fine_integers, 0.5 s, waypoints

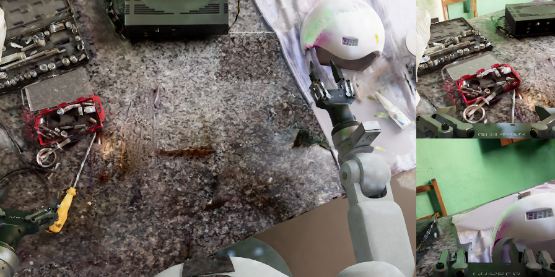R 518 -329 94, 97 9 -21, 3 -96 -27, 51. L 295 343 165, 77 -22 -60, -27 -96 0, 102. Camera 95 -2 1256, 23 -3 -97, -12 -99 0
51846,-32867,9372,-22715,2152,-18059,5144,29535,34270,16467,26794,-3716,13466,10177

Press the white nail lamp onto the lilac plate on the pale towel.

50756,-32868,11047,-22695,2173,-18123,5181,29535,34270,16467,26794,-3716,13466,10180
